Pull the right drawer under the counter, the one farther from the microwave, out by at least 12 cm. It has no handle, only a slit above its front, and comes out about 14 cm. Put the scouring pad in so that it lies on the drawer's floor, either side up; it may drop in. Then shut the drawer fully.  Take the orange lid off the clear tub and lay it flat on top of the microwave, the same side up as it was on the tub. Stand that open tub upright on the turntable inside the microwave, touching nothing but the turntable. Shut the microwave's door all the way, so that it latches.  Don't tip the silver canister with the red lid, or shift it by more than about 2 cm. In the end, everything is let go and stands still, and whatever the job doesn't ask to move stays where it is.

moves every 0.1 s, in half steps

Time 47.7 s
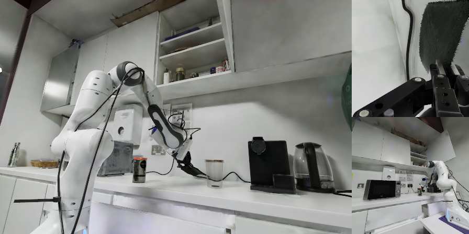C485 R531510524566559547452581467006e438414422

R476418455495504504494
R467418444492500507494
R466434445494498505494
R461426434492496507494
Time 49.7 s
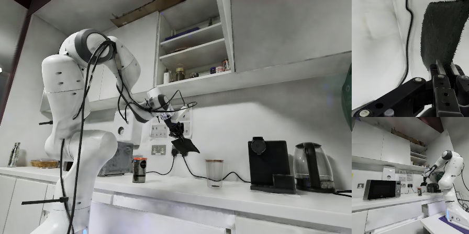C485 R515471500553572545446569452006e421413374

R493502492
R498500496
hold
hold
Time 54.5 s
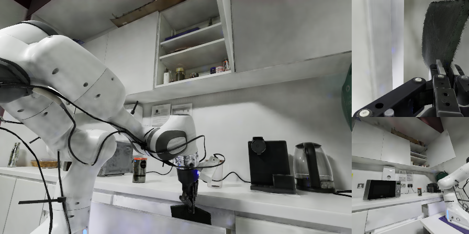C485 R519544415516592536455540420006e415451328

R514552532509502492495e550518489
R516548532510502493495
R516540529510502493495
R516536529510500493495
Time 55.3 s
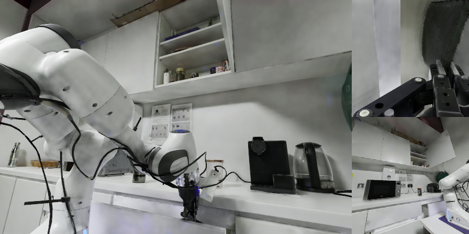C485 R521556419519590540456544422006e425454326

R507498518505502494495
R505498516506500495495
R505498516505500496495
R504498515505500496495
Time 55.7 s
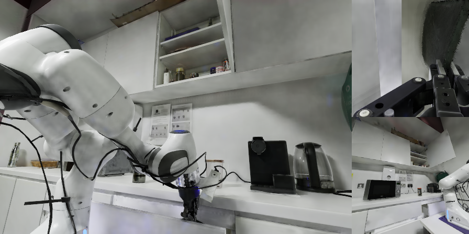C485 R521556419519589541457545422006e425454326

R504498515
R503498512
R501498508
R501498506
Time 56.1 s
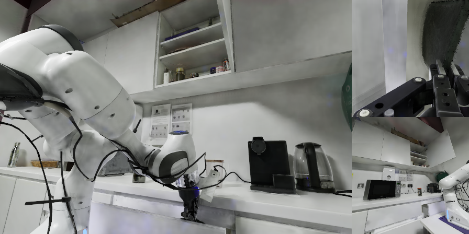C485 R521556421521589542457546422006e426454326

hold
hold
hold
hold
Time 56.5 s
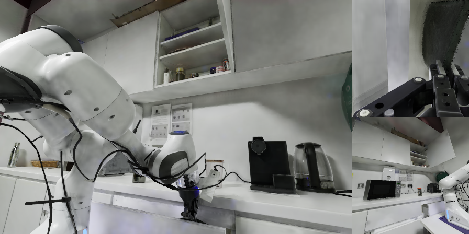C485 R522555422521588543457547423006e426455326

hold
hold
R498500496498500499517
R498498496498500499517
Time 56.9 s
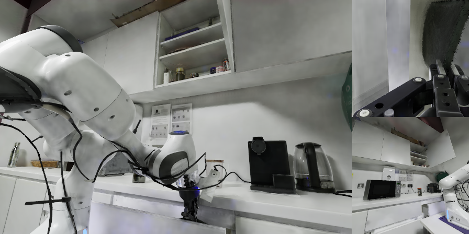C485 R522555422521588543457548423010e426456326

R498498496498500499516
R496496495500500500507
R494486491
R492476487
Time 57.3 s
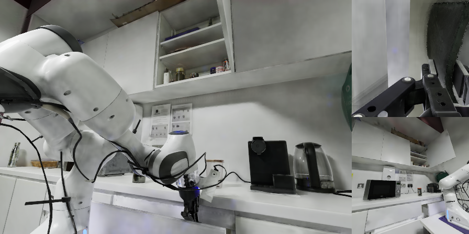C485 R522555421522588542457548423022e425455326

R491454478495502504500
R486436472492502507500
R488420456478506516500
R490410446467510525500
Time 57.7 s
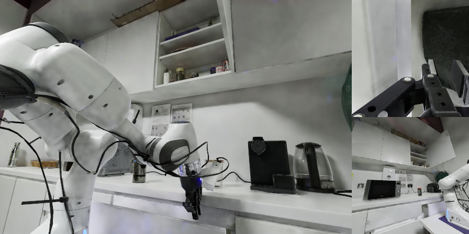C485 R523546416521590537453543423022e420453327

R495410439458512531500
R503414435452516532500
R505432446456514530500
R502450460462512524500
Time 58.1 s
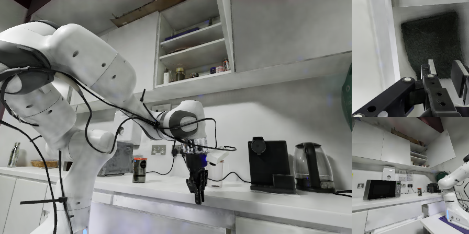C485 R525534408513597521444524421022e419445331

R497472478474508518500
R492488491484504515500
R486498499491502513500
R483500503495500511500
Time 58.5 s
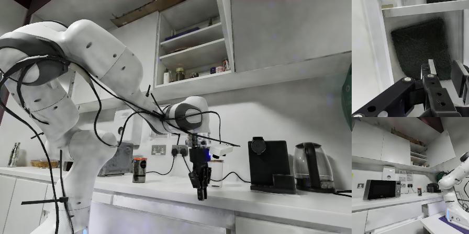C485 R526531405509599511441514421022e422440335

R484500505496500509500
R484500505496500509500
R486498505495500506500
R493498502496500505500
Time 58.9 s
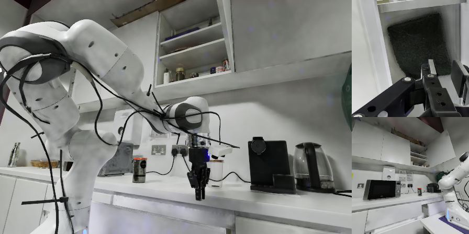C485 R524531405506599511440512421022e422439336

hold
hold
hold
hold
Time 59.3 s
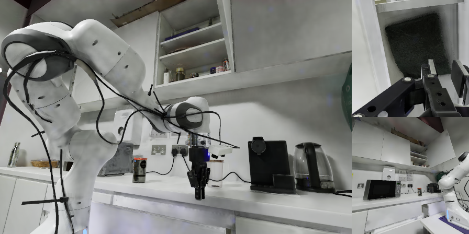C485 R524531405505599509439510421022e423437338

hold
hold
R499500492500512500478
R497502483499524502478
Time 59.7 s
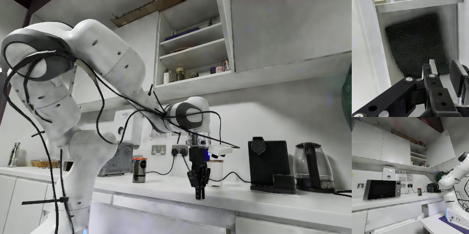C485 R524531405505599509438510422014e422436338

R494504461498554503480
R492508440495578506491
R491510421494602508500
R491512411491616508500
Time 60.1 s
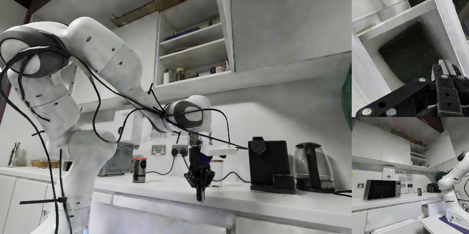C485 R523532397503600506413506451000e419434340

R492516412491620508500
R496520418490620507500
R499536427491618506500e501432583
R502552432492618504500e518432587
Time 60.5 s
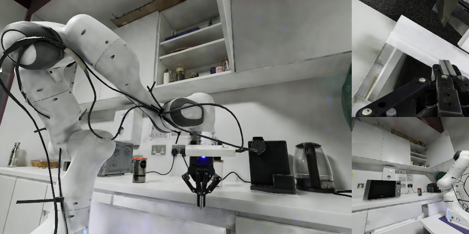C485 R522534387500600503400500501000e416428346

R503574445493598500500
R503590455493580500500
R502594477494550498500
R505594496497530498500
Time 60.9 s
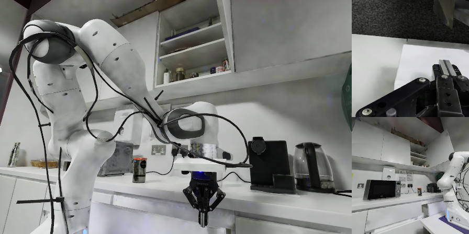C485 R522545380499600502410499544000e422422355

R511568513500514497500
R513544522502508494500
R517524525505506494500
R517514525506504492500
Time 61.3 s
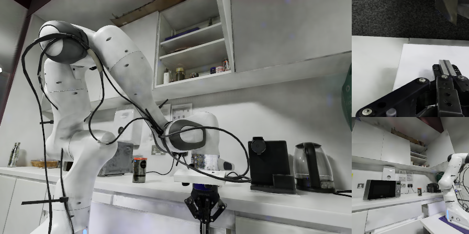C485 R524551382500600502412499547000e428421358

R519512529509504492500
R521508533512504491500
R527508547515504489500
R535506563522502487500
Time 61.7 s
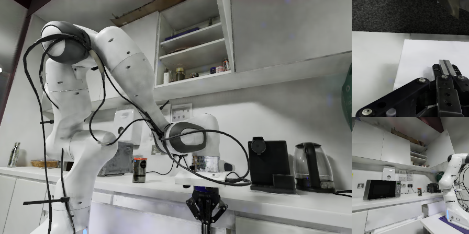C485 R526552385502600505412500548000e430421357

R546504586527502483500
R554500602534502480500e529534457
R559500615541502478500
R563498623545502476500
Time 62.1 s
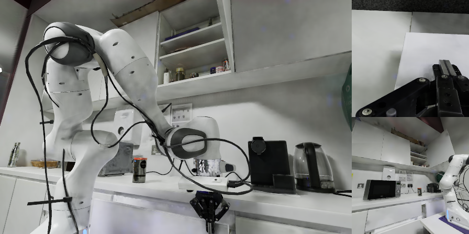C485 R531553395509598515412501548000e434423355

R561498619544502478500
R558496614543502479500
R549496598533502485500
R543496586527502487500
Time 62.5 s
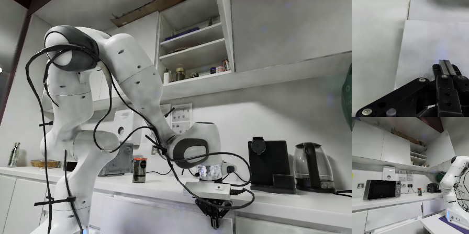C485 R538553407516594529412501548000e439428350

R535496568519502491500
R529496556515502493500
R524496545512502494500
R522498541509502494500
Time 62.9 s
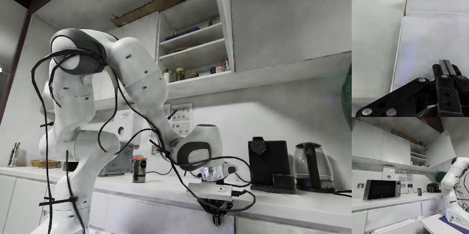C485 R540553412517593532412500548000e443430349

R522498538509502494500
R522498538509502494500
R520498534508502496500
R518498530508502496500
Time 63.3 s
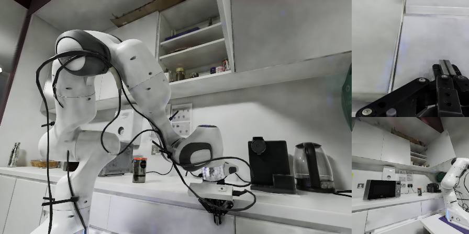C485 R542553415517593532412500548000e445431350

R514498528509502494500
R514496528509502494500
R514496528509502494500
R514494528509502494500
R514494528509502494500
R514494528509502494500
R514494528509500494500
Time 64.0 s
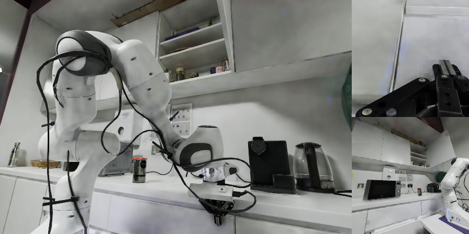C485 R542553415518593532413500549000e445431350

R513494529508500493500
R513494529508500493500
R509488522506500495500
R503482512502500497500
R494466495496500499500
R483448475489500502500
R474416461472498502525
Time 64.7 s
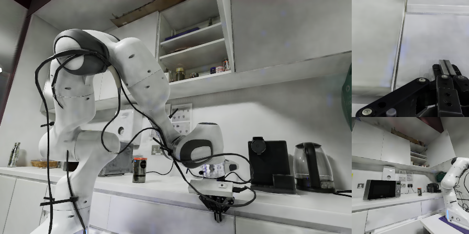C485 R542549414518593531412500548001e442429351

R463394446455498504525
R460376446436498503523
R462414454443500503513
R466410462433502500500
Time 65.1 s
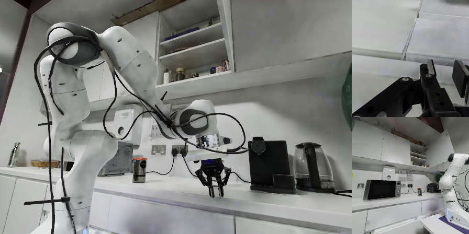C485 R540529411519598511411512545025e429420358

R469404472428510497500
R475376477418520490500
R483366493418536477500
R488368503422548468500
